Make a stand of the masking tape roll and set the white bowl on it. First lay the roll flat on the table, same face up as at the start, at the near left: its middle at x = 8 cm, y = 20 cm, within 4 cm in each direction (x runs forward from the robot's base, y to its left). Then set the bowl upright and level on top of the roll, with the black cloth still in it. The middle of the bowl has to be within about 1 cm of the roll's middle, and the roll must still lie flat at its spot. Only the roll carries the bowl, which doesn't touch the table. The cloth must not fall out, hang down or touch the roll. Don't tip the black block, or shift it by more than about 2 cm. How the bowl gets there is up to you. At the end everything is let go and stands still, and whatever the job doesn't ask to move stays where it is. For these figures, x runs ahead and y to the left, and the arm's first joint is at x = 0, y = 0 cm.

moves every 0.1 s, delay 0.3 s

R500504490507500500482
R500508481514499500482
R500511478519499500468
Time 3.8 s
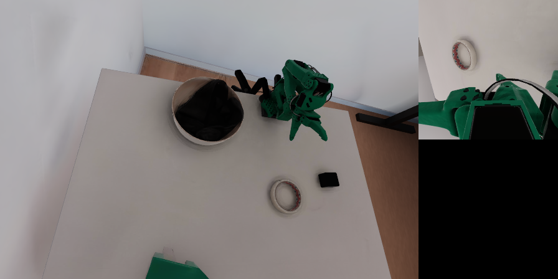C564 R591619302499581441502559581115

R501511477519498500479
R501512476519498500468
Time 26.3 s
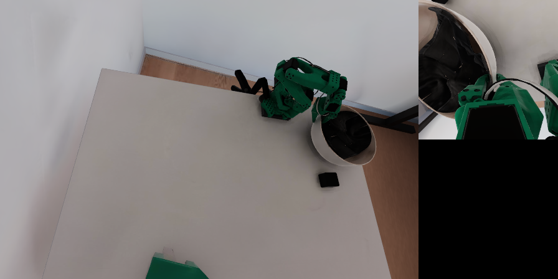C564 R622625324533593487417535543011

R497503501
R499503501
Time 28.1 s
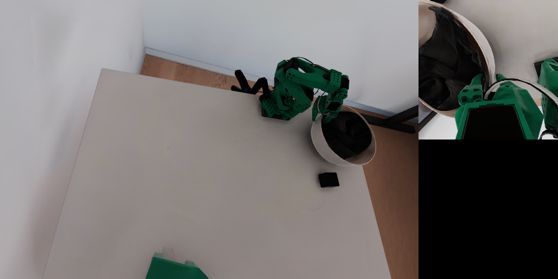C564 R621623325531594488416533543021

R498472501
R499485501
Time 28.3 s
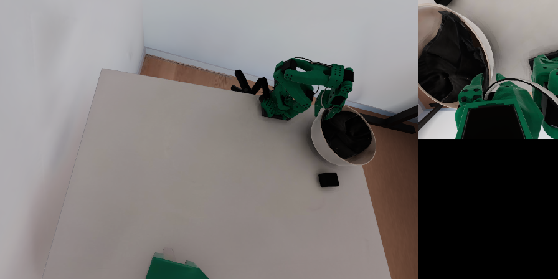C564 R619616326532594489416533542021

R500496501
hold
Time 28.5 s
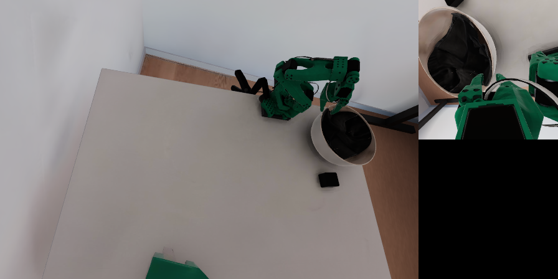C564 R618609326535593488417537542021

hold
hold
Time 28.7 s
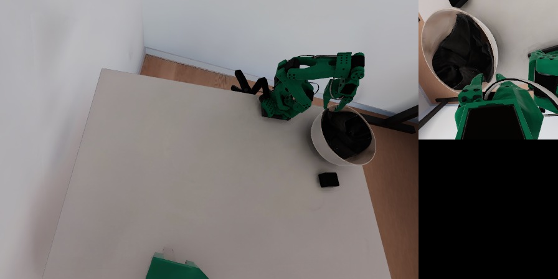C564 R618607326535593488417537542021

hold
hold
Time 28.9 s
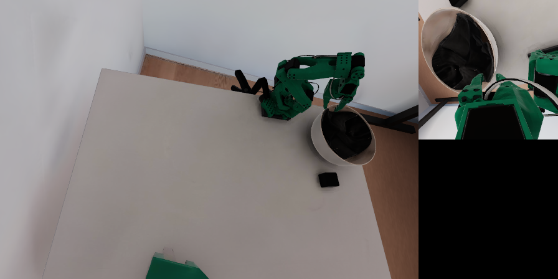C564 R618607326535593488417537541021

hold
hold
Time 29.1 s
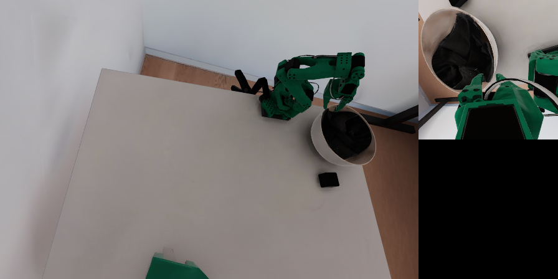C564 R618607326535593488417537541021

hold
hold
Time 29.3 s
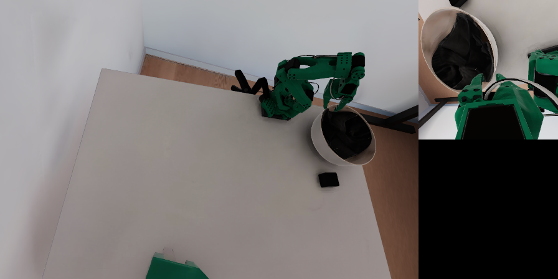C564 R618607326535593488417537541021

hold
hold
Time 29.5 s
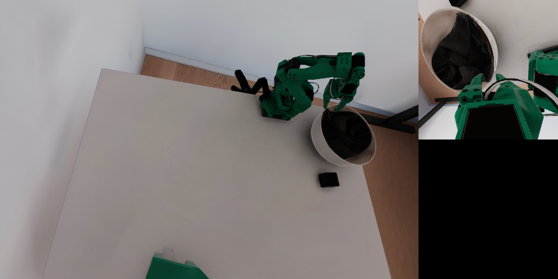C564 R618607326535593488417537541021

hold
hold
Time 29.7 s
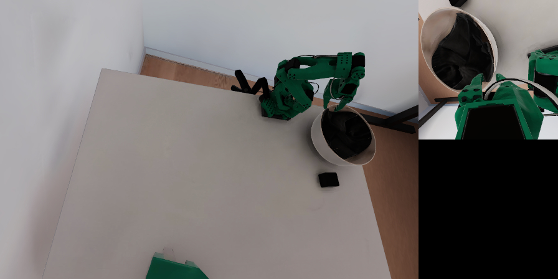C564 R618607326535593488417537541021

hold
hold
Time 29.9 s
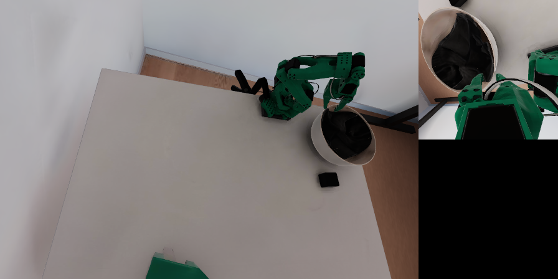C564 R618607326535593488417537541021

done
